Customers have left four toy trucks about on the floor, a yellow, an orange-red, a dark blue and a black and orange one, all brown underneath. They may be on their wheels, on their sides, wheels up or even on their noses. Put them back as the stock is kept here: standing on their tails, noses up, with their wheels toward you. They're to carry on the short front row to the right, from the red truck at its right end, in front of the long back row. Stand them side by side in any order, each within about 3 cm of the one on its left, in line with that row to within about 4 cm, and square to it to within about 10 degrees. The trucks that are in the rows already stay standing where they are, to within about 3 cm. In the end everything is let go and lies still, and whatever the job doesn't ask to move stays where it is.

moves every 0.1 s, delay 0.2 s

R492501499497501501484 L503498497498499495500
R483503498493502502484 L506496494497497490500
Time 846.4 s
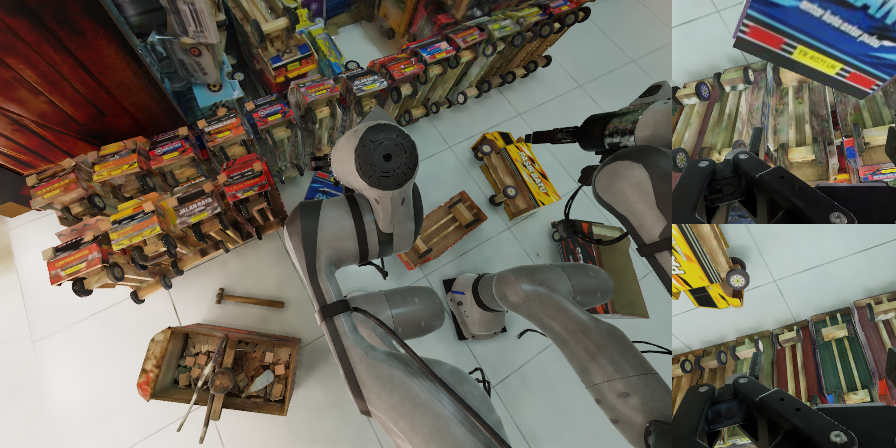C572 R639631351491585551401498487088e644592199 L513634331493586550401500486087e545593183

R467504497488502503487 L511493490494496483500
R458503498485503504500 L515492488492495479500
R446504497482504505500 L521490484490495475500
R440504497480505504500 L523487483490494473500
R435504497479505503500 L526487481489494472500
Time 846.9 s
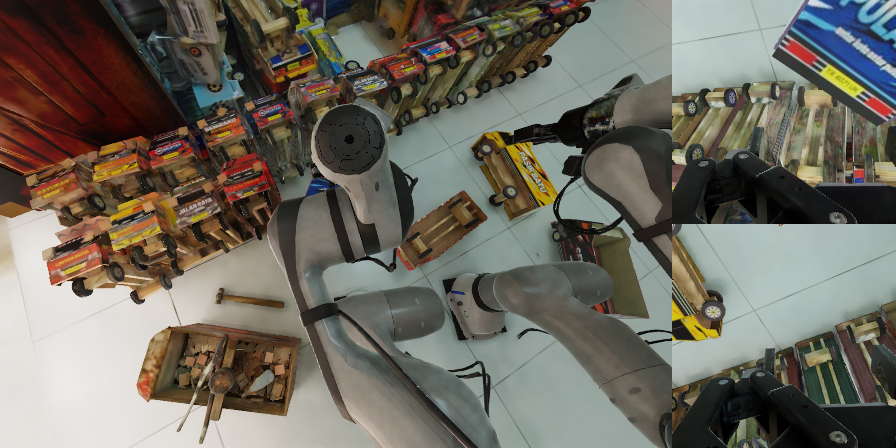C572 R622633349488594533401490494071e644584209 L519631326516590540407528475087e542591185

R435504498480505503500 L526487482489495473500
R435504497481504503500 L527487483490496474500
R436504497481504502500 L527486484490496474500
R434504496481504501500 L527485484490497475500
R434504496481504501500 L526484485491498476500
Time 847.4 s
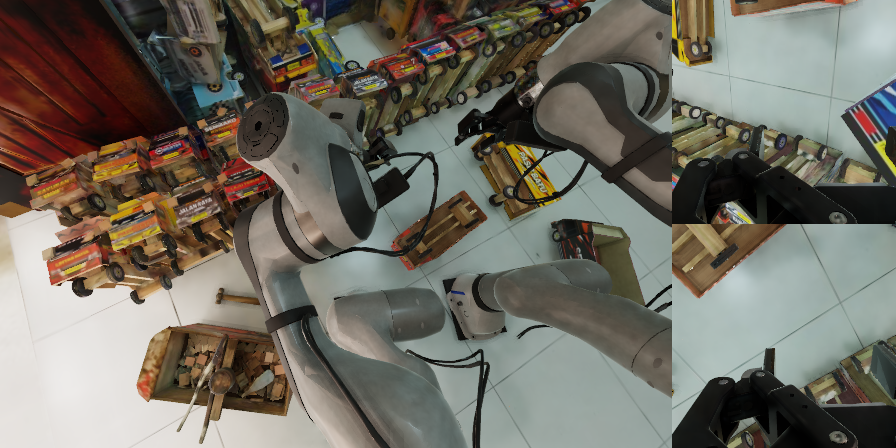C572 R588637346484599499401485507071e639570234 L533624316556578527434562458087e537589186

R435505495482505501500 L525483486491499476500
R436504494482505500500 L525483485491499476500
R435504493482504500500 L524483485491500476500
R434504492482504500500 L524482486492500476500
R435503493482505500500 L523480485492501475500
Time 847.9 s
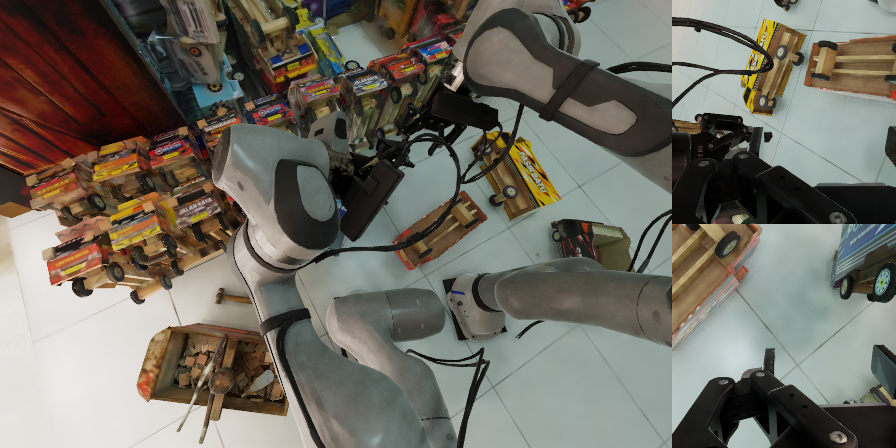C572 R555640343482593468403488519071e630566263 L546615308584552517465575444087e534590186

R436502492482505499500 L522479486492501475500
R443501494485505499500 L519481488494502478500
R450501495487504500500 L515484490495501481500
R466499496491503500500 L510489493496501487500
R477498497493502500500 L506492495498501490500
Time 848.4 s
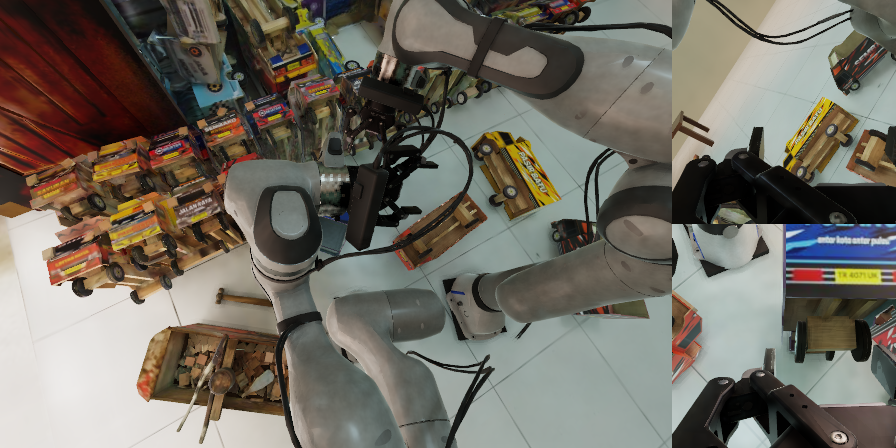C572 R524643339478580444405495530071e619572288 L556606301598515511495576435087e532593183

R490499499497501500500 L503496498499500495500
R497498499 L501498499
R500499500
hold
hold
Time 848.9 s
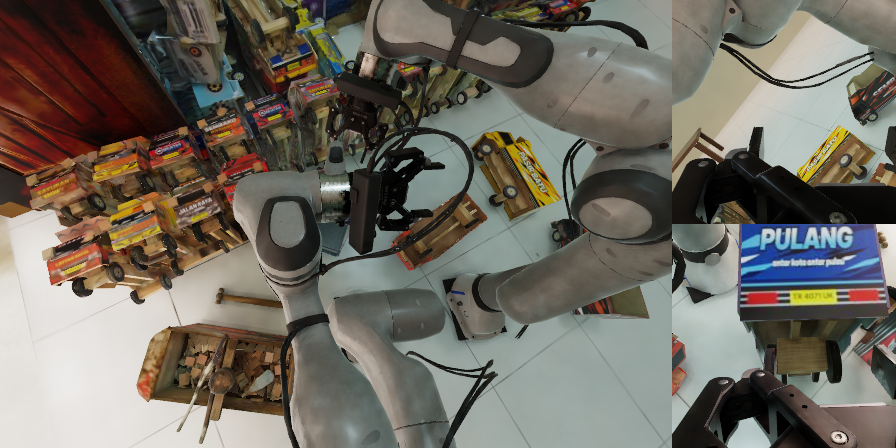C572 R518643338477577440405497532071e615575293 L558603300599507510502574433087e532595182

hold
R495514489501499500500
R490527477503497501500
R488535473503498501500
R491529478
R496518488
R497514491
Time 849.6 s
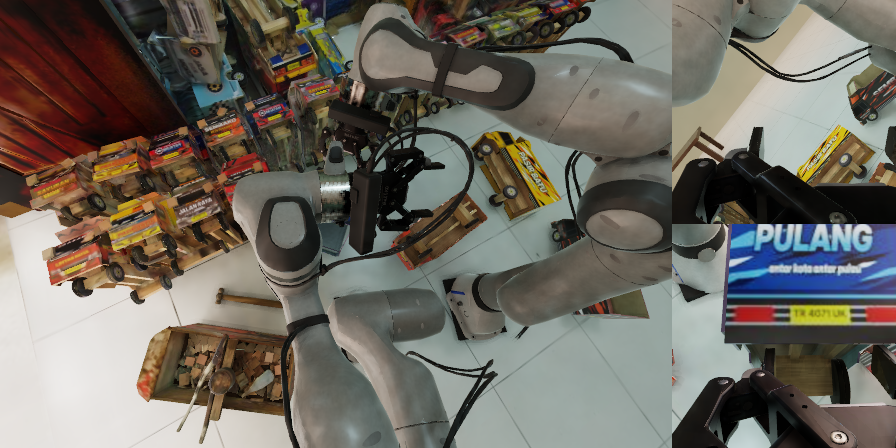C572 R514654329479578442405496530071e615574291 L558603300599507510502574433087e532595182

R497508493
R498505495
R499502498500500501460
R500501499500500501460
R500500499500501500460
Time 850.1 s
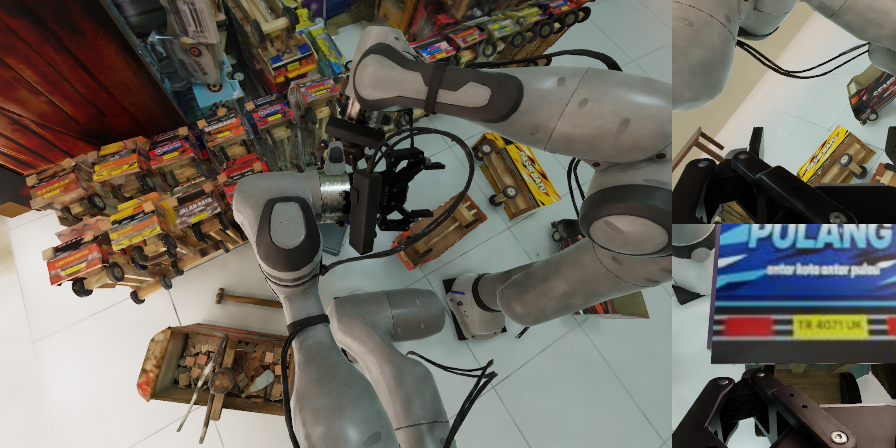C572 R513658326479578441405496530068e615574290 L558603300599507510502574433087e532595182

R500500500500501500460
R500500500500500501460
R499500500501500501460
R499493500501500501460
R499487500500500500460
